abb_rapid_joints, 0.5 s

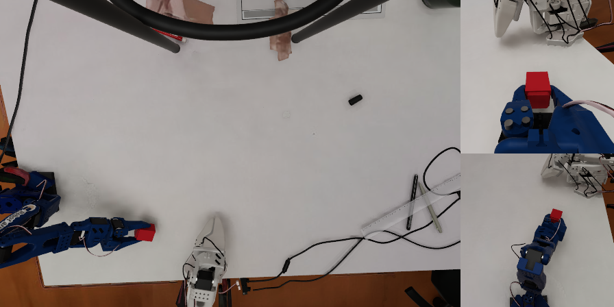R joints 22 -5 62 -23 90, 238 -87 43, 77 -31 -56, -40 -92 -4, 29. Camera 448 295 758, 0 -26 -97, 100 -1 0
MoveAbsJ [21.8,-4.8,62.3,-23.3,89.9], vmax, fine, tool0;
g_MoveTo 29.4;

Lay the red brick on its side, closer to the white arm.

MoveAbsJ [29.7,34.1,60.1,-78.4,92.6], vmax, fine, tool0;
g_MoveTo 0.0;
